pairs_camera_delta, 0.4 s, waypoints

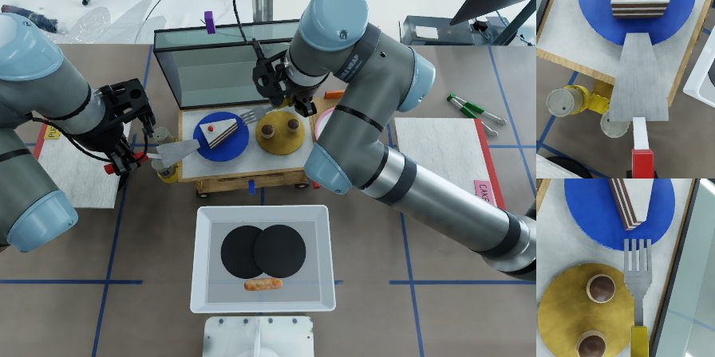R 54 -181 666, -9 7 99, -38 -93 4, 15. L -281 -38 607, 0 35 94, 45 83 -31, 17. Camera 811, 0 -35 -94

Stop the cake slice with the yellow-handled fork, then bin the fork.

R: position x=-9 y=+9 z=+6 rotation rx=-0.6 ry=-0.1 rz=-0.1 grip=-14 | L: position x=+11 y=+1 z=+15 rotation rx=-0.2 ry=+0.0 rz=+0.0 grip=-16
